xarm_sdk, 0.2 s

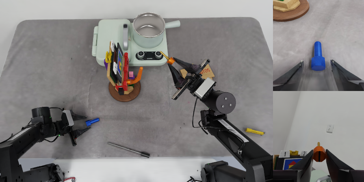R 334 -135 333, 57 74 36, 70 -67 25, 22. L 226 206 21, 33 -74 -58, -92 -40 -1, 46. Camera -12 -12 873, 42 -1 -91, -1 -100 0
right.set_servo_cartesian([333.8, -135.5, 332.6, 35.5, -64.0, -166.2])
right.set_gripper_position(203)
left.set_servo_cartesian([225.7, 206.0, 20.7, -179.1, -54.3, -67.3])
left.set_gripper_position(426)

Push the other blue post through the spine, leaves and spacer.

right.set_servo_cartesian([333.8, -135.5, 332.4, 35.5, -63.9, -166.2])
right.set_gripper_position(0)
left.set_servo_cartesian([223.4, 204.2, 18.5, -180.5, -54.2, -65.8])
left.set_gripper_position(432)
